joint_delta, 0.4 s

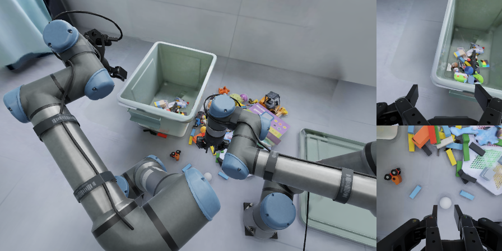R joints -19 -67 -128 -75 90 72, 225 -52 196, 0 0 -100, -3 -100 0, 29. L joints -45 -53 -109 -85 70 41, 373 366 433, 49 0 -87, -1 -100 -1, 88. Camera -185 27 980, 56 3 -83, 10 -99 3

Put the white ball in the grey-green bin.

R592509351637497592537
